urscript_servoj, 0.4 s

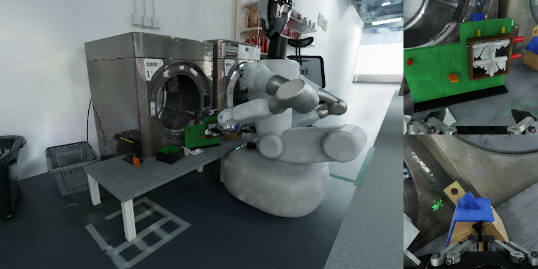R joints -119 69 27 120 49 12 -7, 309 -209 304, 94 20 -28, 1 -82 -57, 9. L joints 138 -62 -61 -139 -22 6 29, 238 211 378, 69 -49 -54, -58 -82 0, 98. Camera -569 1156 758, 67 -68 -29, -71 -70 1
servoj([-2.0762, 1.2063, 0.4782, 2.0934, 0.8634, 0.2043, -0.1257]) # right
rq_move(230) # right
servoj([2.4106, -1.0783, -1.0599, -2.4188, -0.3824, 0.1082, 0.4982]) # left
rq_move(0) # left

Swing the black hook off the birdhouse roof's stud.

servoj([-2.0756, 1.2258, 0.4483, 2.1135, 0.6940, 0.2108, -0.0266]) # right
rq_move(244) # right
